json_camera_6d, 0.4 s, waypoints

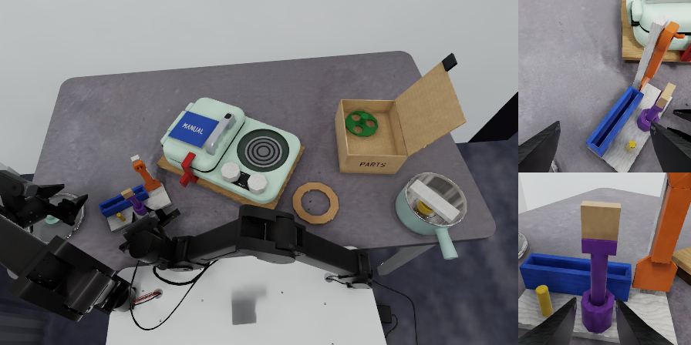R -327 111 853, -58 -53 62, 79 -53 30, 31. L -454 51 745, 32 -32 89, 92 34 -21, 71. Camera 865, -1 -50 -87
{"right": {"position": [-0.327, 0.111, 0.853], "rotation": [-0.172, -0.662, -0.729, 0.794, -0.532, 0.296], "gripper": 0.031}, "left": {"position": [-0.454, 0.051, 0.745], "rotation": [0.234, -0.883, -0.406, 0.918, 0.338, -0.206], "gripper": 0.071}}

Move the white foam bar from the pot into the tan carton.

{"right": {"position": [-0.319, 0.114, 0.842], "rotation": [-0.154, -0.661, -0.734, 0.802, -0.518, 0.297], "gripper": 0.032}, "left": {"position": [-0.454, 0.051, 0.745], "rotation": [0.235, -0.883, -0.405, 0.919, 0.338, -0.204], "gripper": 0.072}}
